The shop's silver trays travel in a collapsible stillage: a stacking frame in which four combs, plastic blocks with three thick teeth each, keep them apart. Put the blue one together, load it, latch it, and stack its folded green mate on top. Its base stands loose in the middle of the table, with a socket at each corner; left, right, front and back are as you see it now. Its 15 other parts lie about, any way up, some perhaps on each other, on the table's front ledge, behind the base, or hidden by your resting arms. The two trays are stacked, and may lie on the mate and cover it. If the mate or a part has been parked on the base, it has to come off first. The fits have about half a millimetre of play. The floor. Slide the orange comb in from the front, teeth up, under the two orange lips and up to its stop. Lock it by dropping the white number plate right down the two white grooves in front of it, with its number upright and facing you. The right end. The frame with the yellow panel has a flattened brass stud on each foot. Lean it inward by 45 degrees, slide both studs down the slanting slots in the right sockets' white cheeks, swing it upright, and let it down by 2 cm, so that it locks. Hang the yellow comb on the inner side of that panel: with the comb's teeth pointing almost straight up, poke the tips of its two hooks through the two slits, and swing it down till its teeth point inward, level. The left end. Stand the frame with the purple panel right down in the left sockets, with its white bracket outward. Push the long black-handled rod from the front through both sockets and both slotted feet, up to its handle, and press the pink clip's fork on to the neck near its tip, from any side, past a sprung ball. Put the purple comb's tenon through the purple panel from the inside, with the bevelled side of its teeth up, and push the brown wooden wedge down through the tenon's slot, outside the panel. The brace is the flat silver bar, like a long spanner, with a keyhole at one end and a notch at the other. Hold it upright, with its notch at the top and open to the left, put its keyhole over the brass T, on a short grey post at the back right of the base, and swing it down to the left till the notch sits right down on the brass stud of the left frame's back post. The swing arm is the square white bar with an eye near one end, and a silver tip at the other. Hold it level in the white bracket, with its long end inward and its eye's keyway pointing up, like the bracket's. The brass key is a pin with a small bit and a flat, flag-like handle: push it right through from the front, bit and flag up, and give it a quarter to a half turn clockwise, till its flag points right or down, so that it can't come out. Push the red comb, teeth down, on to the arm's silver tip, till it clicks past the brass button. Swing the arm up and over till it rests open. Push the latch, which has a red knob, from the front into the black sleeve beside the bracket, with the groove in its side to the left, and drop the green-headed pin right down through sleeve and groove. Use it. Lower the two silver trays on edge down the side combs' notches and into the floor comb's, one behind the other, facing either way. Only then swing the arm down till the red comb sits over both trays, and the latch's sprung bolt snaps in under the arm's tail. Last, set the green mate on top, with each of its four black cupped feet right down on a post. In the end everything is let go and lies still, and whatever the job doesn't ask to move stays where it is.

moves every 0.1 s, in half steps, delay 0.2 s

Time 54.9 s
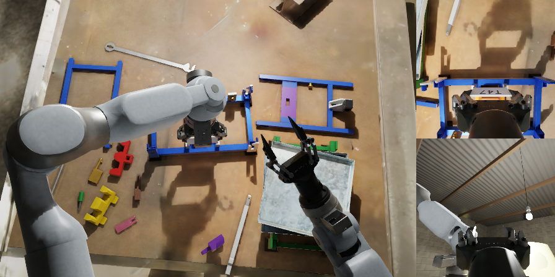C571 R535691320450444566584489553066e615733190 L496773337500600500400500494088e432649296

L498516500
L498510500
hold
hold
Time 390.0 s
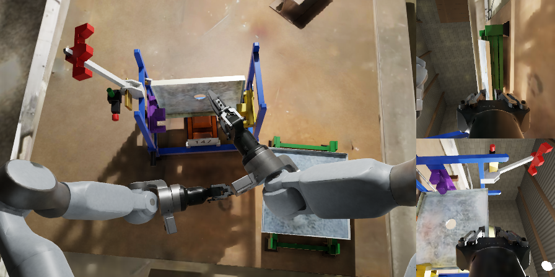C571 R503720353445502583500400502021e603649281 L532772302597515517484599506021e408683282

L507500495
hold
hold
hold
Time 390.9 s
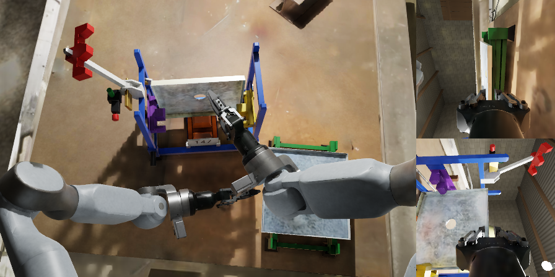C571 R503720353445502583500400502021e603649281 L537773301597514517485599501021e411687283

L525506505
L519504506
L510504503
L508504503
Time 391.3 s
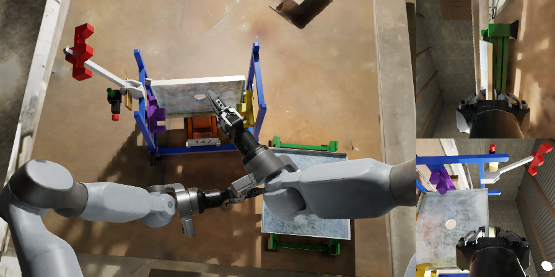C571 R503720353445502583500400502021e603649281 L542773302597514517485599501021e414688284

L510504503
L517502504
L517504504
L512504503
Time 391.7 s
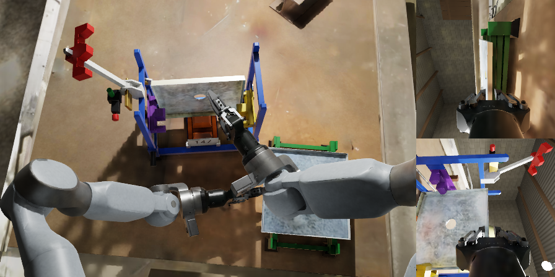C571 R503720353445502583500400502021e603649281 L545774302597514517485599501021e416689285

L504502502
hold
hold
hold
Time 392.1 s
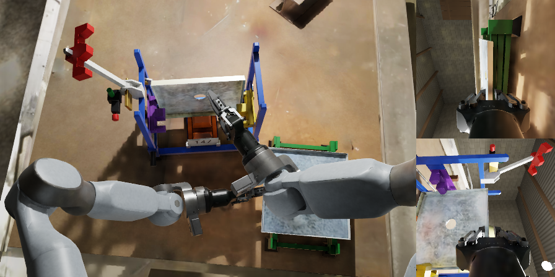C571 R503720353445502583500400502021e603649281 L547774302597514517485599501021e418690285

L500502502500500500478
L500502502500500500478
L500502500500500500488
L500502500498500500489
L500502500498500500489
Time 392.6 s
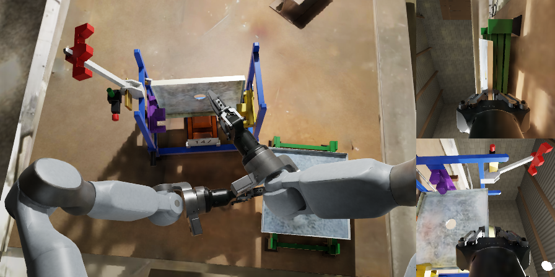C571 R503720353445502583500400502021e603649281 L546774303597514517485599501012e418690285

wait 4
R513502486496498502500
R525506473494496503500
R553514450487496506500
R571516431481494508500
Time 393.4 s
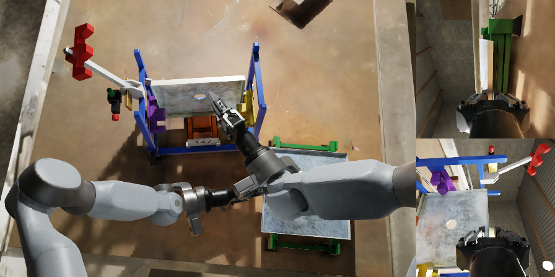C571 R503720352444502583501400503021e604649281 L547774303597514517485599501012e418690285

R588516423479496508500e572462443
R594514425477500511500e575464435
R601510430479504512500
R605510435480508514500
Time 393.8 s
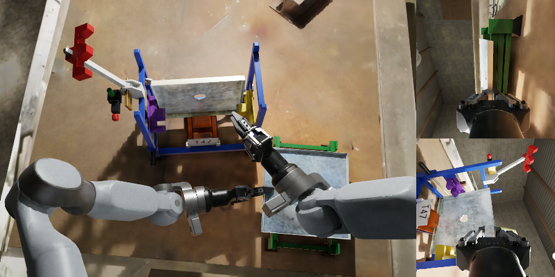C571 R519723337441510580507402517021e618643270 L547774303597514517485599501012e418690285

R610510443480512516500
R613508447480512518500
R613510451482514518500e575494381
R618512456482516518500e568498371
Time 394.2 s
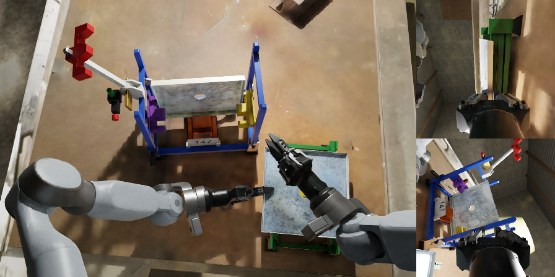C571 R540725324443515581520407531021e633638252 L547774303597514517485599501012e418690285

R618514456480516520500
R618516458482514518500
R618518460482516518500
R622520462482518516500e503464435
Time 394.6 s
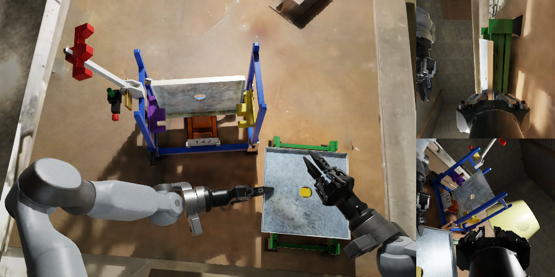C571 R560728315448518583535415540021e645637231 L547774303597514517485599501012e418690285

R618520460482516514500e493458459
R616518462483518514500
R601516468485514512500
R583518470487510510500
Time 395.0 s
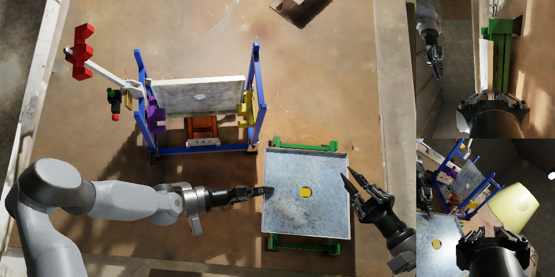C571 R583731306454523586551428547021e646630217 L547774303597514517485599501012e418690285

R560512481493508505500e498488486
R543508487494506503500e501496478
R521502494
R510502499
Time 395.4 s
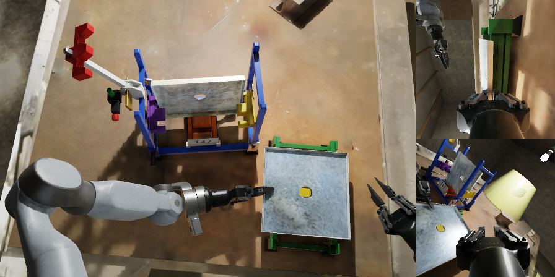C571 R599734300459527587560436548021e644624216 L547774303597514517485599501012e418690285

hold
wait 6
L500492500500500496490
L500482500501500492490
L500464500500500486490
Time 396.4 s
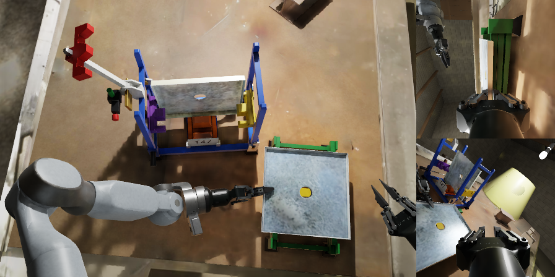C571 R602734299460528587562438548021e644624215 L547774303597514517485599501012e418690285

L502446502500500480490
L505438506502500482490
L505444506502502486490
L504432504509508495490
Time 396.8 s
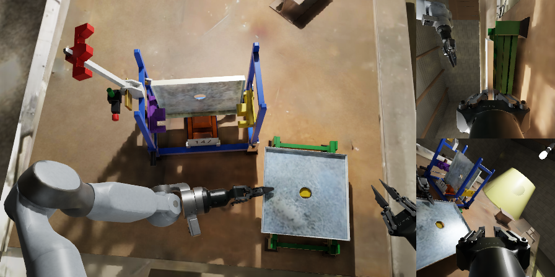C571 R602734299460528587561438548021e644624215 L546770302598508517493600499012e416690285

L504420504517514506490
L502396504524524515490
L504380496528530519490
L504362500533532520490e465372494
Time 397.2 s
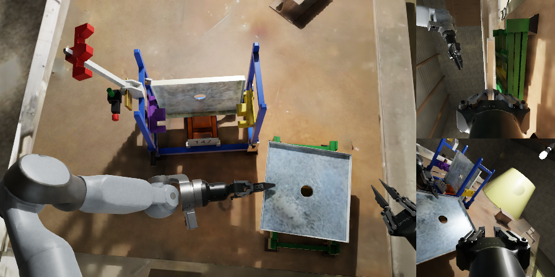C571 R602734299460528587561438548021e644624215 L545761303599511510488599507012e413681286

L503364494533536522490e468374484
L502360500533534522490
L498360502533532520490
L488368503532530518490
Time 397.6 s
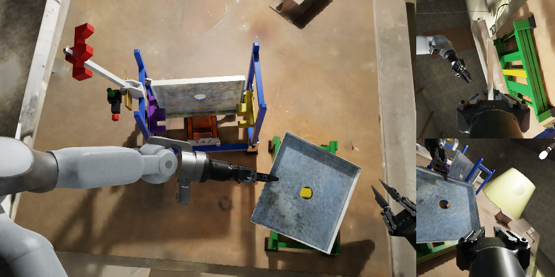C571 R602734299460528587561438548021e644624215 L544740303594532491472590533012e408655285

L481376506530528519490
L471382513528524517490
L466386518528522517490
L453400526526520517490
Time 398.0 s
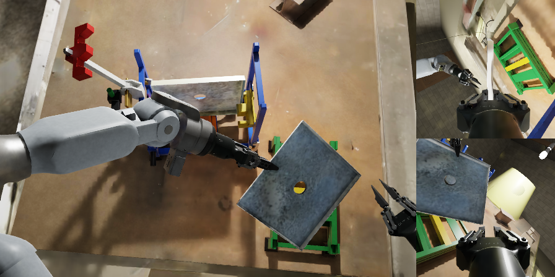C571 R602734299460528587561438548021e644624215 L539717305583552481467575557012e406634279

L443406529528520515490
L435422534528520517490e505430455
L435432534526520517490e515426458
L437456531527522521490
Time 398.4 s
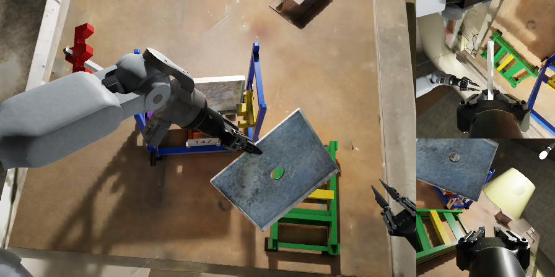C571 R602734299460528587561438548021e644624215 L527701310571568480466557575012e405621271

L441470527527522521490
L448478522529524523490e533442470
L452482520529526525490e544430465
L454486517531528527490
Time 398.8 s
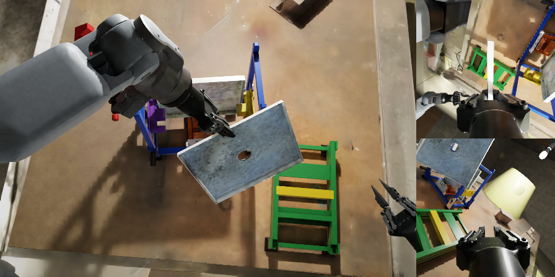C571 R602734299460528587561438548021e644624215 L512695317555583486471535589012e408609264

L456488517531530527490
L469488508525526523490e548444462
L478490501518520518490e554442460
L481492506512514513490
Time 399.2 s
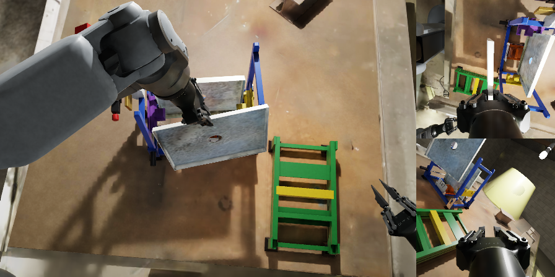C571 R602734299460528587561438548021e644624215 L502694322536593496483511598012e415599259

L487496514507510507490
L495498529502506504490
L501498540e542490515
L499500561e549496527
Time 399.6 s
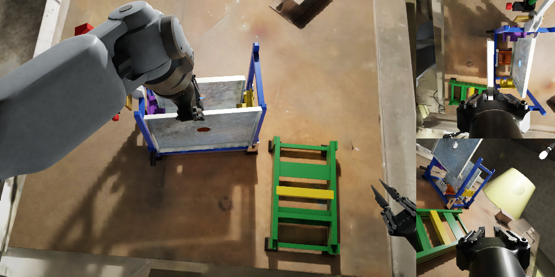C571 R602734299460528587561438548021e644624215 L498693326526596503493499600012e424592256

L496498573
L496500569
L501496558
L501496546
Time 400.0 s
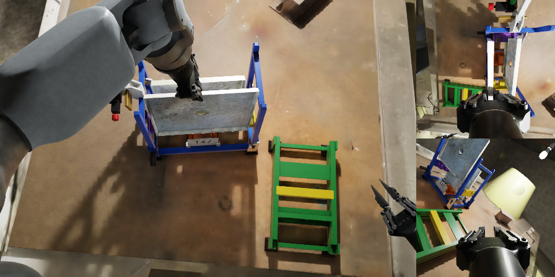C571 R602734299460528587561438548021e644624215 L497695339525597502493499600012e432593262

L501496540
L501494526
L502494516
L505494506
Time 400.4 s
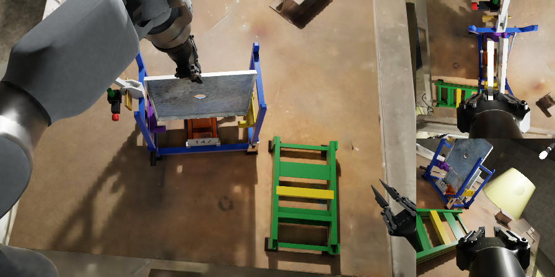C571 R602734299460528587561438548021e644624215 L497695348526597503493499600012e436596268

L504494498
L503494494
L503494494
L503494494
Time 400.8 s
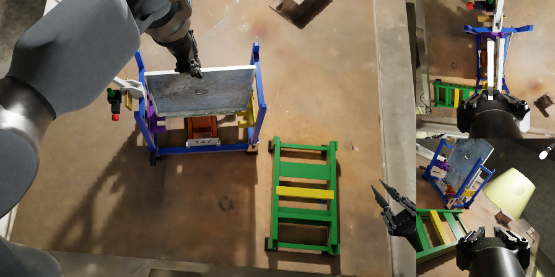C571 R602734299460528587561438548021e644624215 L497695351526597503493499600012e437597270

L503494494
L503494492
L503494492
L504494496
L504494496
L504496496
L504496496
L504496496
L504496496
L504496496
L504496496
L502496496
hold
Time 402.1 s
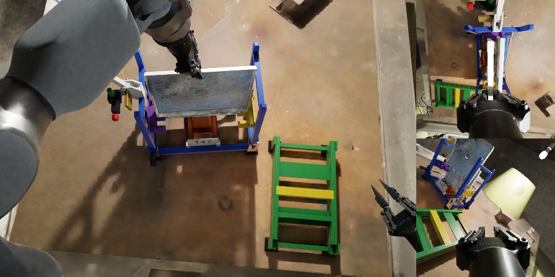C571 R602734299460528587561438548021e644624215 L497695350526597502494499600012e437597270

hold
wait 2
L498510500
L498520500
L496524498
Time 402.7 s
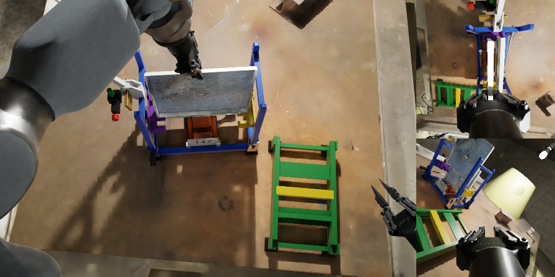C571 R602734299460528587561438548021e644624215 L497695350526597502494499600012e437597269

L498516498
L496512500500498500490
L496516500
L496518498
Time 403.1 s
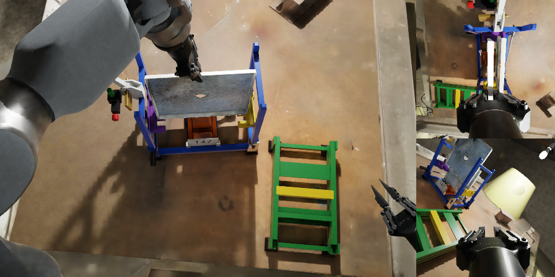C571 R602734299460528587561438548021e644624215 L497698350526596503494499600012e436598270

L496520496
L496516498e489510507
L498510498e491508505
L500504500
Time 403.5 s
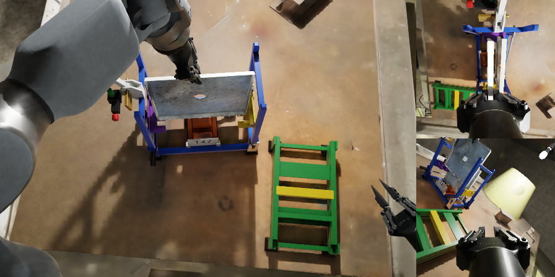C571 R602734299460528587561438548021e644624215 L496700350526596503493499600012e435599270

hold
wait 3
L500512502
L500522502
L500528498
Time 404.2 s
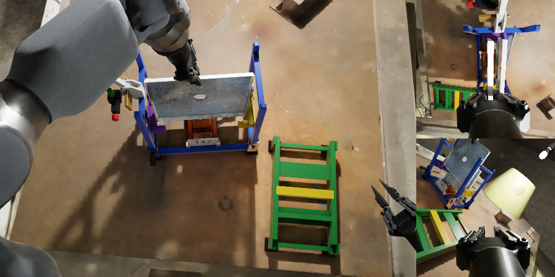C571 R602734299460528587561438548021e644624215 L496702350526596503493499600012e434600271

L502528498
L502528498
L500528500498500500490
L500536500
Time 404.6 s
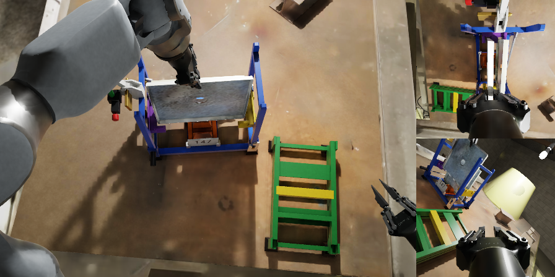C571 R602734299460528587561438548021e644624215 L496707350526597503493499600012e434602273

L500546502
L500550498
L500546498
L500532498
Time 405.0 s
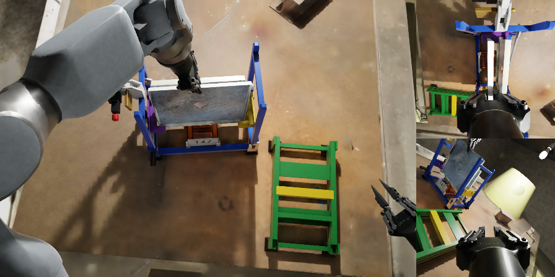C571 R602734299460528587561438548021e644624215 L496715350526597502493500600012e434604276

L498522498
L498518498
L500520498
L500518498
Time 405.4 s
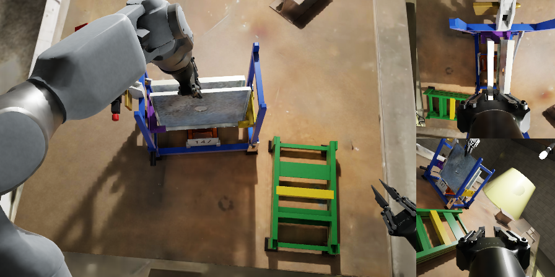C571 R602734299460528587561438548021e644624215 L496721350526597502493500600012e434607278

L500516498
L500516498
L498514498
L498512498
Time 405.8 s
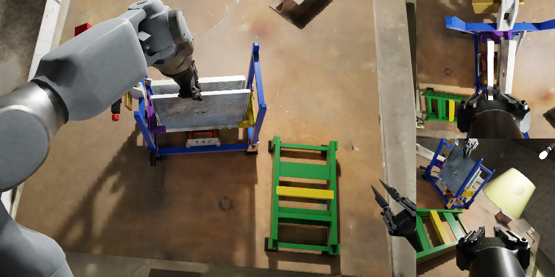C571 R602734299460528587561438548021e644624215 L496724350526597502493500600012e434608279

L498514500
L500512498
L500506498
hold
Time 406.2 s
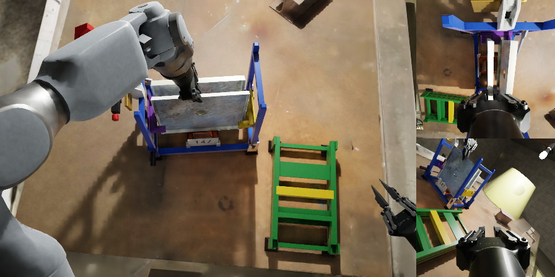C571 R602734299460528587561438548021e644624215 L496726350526597502493500600012e434609280

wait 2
L500502500500502500520
L498502500500502500520
L498502500500500500517
L498502498500500500505
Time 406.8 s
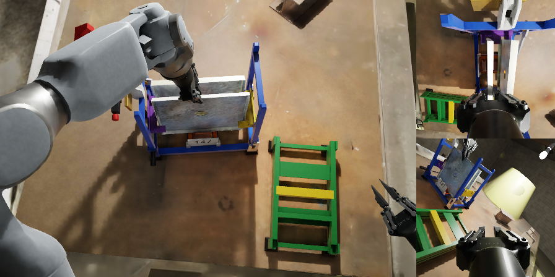C571 R602734299460528587561438548021e644624215 L497727350526596502494500600020e434609280

L498502498
L498502498
hold
L494488499
L490472497
L488454499
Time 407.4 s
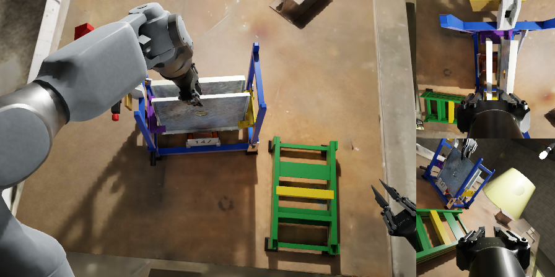C571 R602734299460528587561438548021e644624215 L497727350526596502494500600030e434609280

L484446500
L486456502
L488470503
L492488501
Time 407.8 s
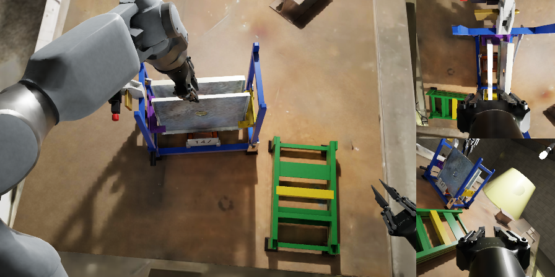C571 R602734299460528587561438548021e644624215 L494717349527596502494500600030e432606276

L494496503
hold
hold
hold
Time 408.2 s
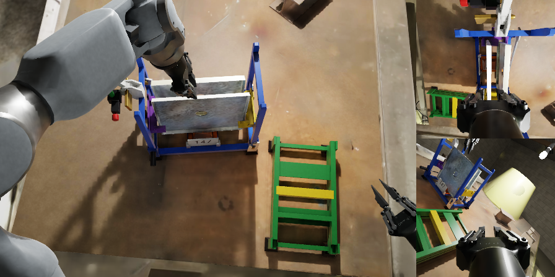C571 R602734299460528587561438548021e644624215 L493715350527596502494499600030e432604275

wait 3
L502480498499496494511
L504458496499494490511
L505424493500490480508
L511402489499486472500
L505402489498482468500
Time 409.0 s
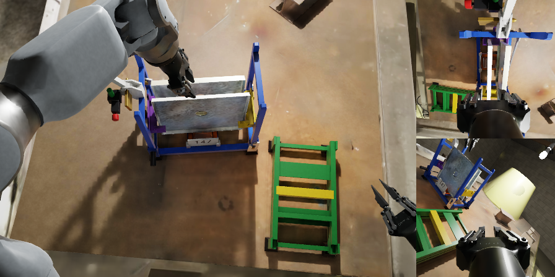C571 R602734299460528587561438548021e644624215 L493709349532595502490501600040e428603272

L507414487496482468500
L501432488494482466500
L501438488494482462500
L494444485491478459500
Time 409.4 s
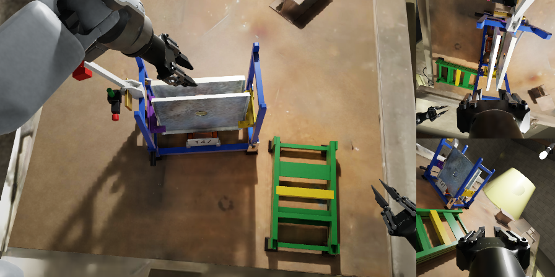C571 R602734299460528587561438548021e644624215 L494690347552585506478507597041e414603263

L494444483489474453500
L490446483486476449500
L486452482486476449500
L484450484484476449500
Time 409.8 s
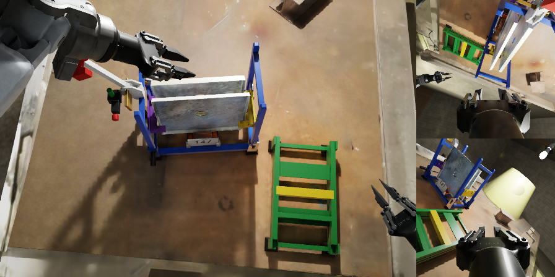C571 R602734299460528587561438548021e644624215 L492677345576564512466523591041e397612254

L484448480482480450500e438566451
L476448483482480450500
L470446483482480450500
L461458480480478450500
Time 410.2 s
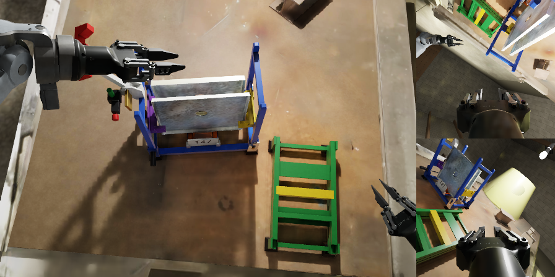C571 R602734299460528587561438548021e644624215 L487665343592534521464548580041e382627243

L455466479478478452500
L451476475476478452500
L451474473476478452500
L450476472476480450500
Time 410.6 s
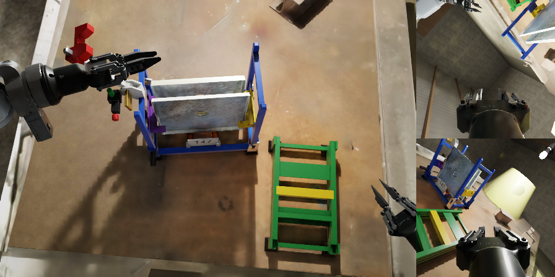C571 R602734299460528587561438548021e644624215 L477657341593504535472571565041e372653229

L446472472478478450500
L441482477475478455500e530588412
L441488479473478455500e524548413
L444502484473478459500
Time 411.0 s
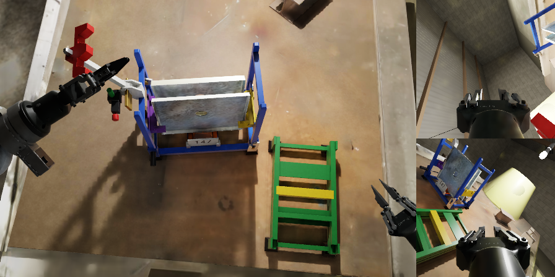C571 R602734299460528587561438548021e644624215 L464654337583480553492589546041e375693212

L448518484474480463500
L446534486472480463500
L442546489469478461500
L448552490470480465500e534514426
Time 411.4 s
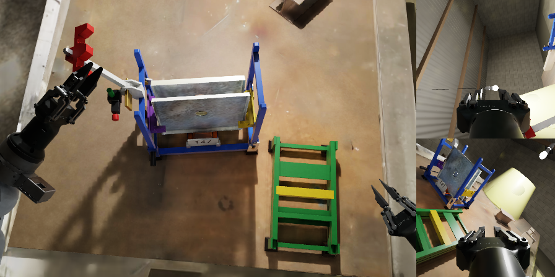C571 R602735299460528587561438548021e644624215 L451656334564470570515595527041e382703195

L455550491472484471500e527502438
L463552494477486478500
L468556498480488482500
L482544498484492488500
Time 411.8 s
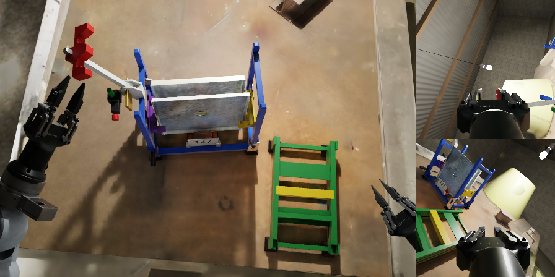C571 R602735299460528587561438548021e644624215 L440667333546473584536593510041e389706181

L488530499489494493500
L496512498494498497500
L500506500
hold
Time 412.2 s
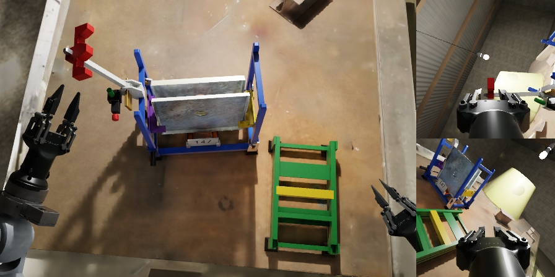C571 R602735299460528587561438548021e644624215 L435674333539477589543590504041e392707176

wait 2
L503498512
L507496525
L509494527
L509496523
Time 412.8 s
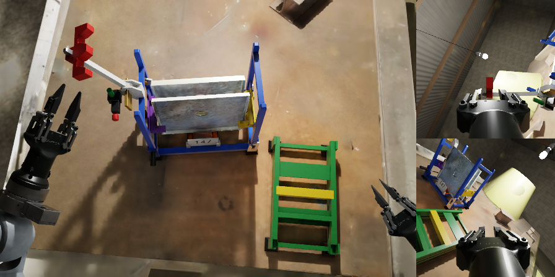C571 R602735299460528587561438548021e644624215 L436675334539479589543590503041e391707177

L508496521
L506496517
L504496516
L504496514
